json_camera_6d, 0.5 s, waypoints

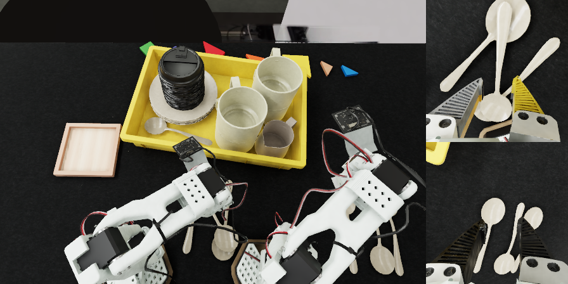R 242 57 450, 24 14 96, 92 -35 -18, 22. L 1 112 493, -5 42 91, 87 -43 25, 23. Camera 559, 3 -42 -91
{"right": {"position": [0.242, 0.057, 0.450], "rotation": [-0.310, -0.926, 0.217, 0.919, -0.350, -0.180], "gripper": 0.022}, "left": {"position": [0.001, 0.112, 0.493], "rotation": [-0.492, -0.802, 0.340, 0.869, -0.428, 0.247], "gripper": 0.023}}

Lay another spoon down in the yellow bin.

{"right": {"position": [0.278, 0.155, 0.491], "rotation": [0.061, -0.910, 0.411, 0.997, 0.072, 0.011], "gripper": 0.022}, "left": {"position": [0.003, 0.113, 0.493], "rotation": [-0.490, -0.803, 0.340, 0.871, -0.429, 0.241], "gripper": 0.022}}
